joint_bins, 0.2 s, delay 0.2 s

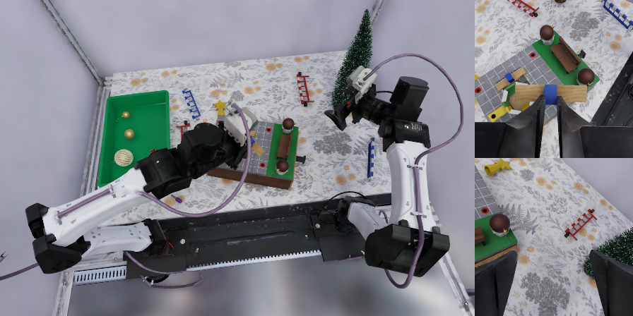R joints -20 53 53 -29 -50 -41, 295 -285 273, 79 53 -30, 61 -73 31, 85. L joints -67 63 63 -21 -12 -2, 177 -7 291, 56 -75 -35, -81 -58 -5, 13. Camera -167 44 881, 46 -3 -89, -11 -99 -2

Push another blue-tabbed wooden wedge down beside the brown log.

139 131 128 141 180 151 254 128 150 132 113 116 95 0
